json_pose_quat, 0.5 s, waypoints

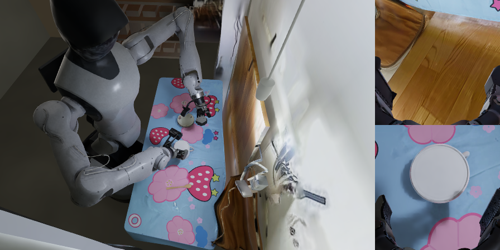R 324 64 106, 2 71 -70, 100 -3 0, 120. L 403 256 190, 61 -37 -71, -6 86 -50, 121. Camera 639 -389 1117, -28 50 -82, 87 50 1
{"right": {"position": [0.324, 0.064, 0.106], "rotation": [0.267, -0.663, -0.642, -0.277], "gripper": 0.120}, "left": {"position": [0.403, 0.256, 0.190], "rotation": [0.301, -0.113, 0.917, -0.237], "gripper": 0.121}}

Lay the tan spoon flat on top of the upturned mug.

{"right": {"position": [0.330, 0.051, 0.111], "rotation": [0.255, -0.689, -0.623, -0.267], "gripper": 0.121}}
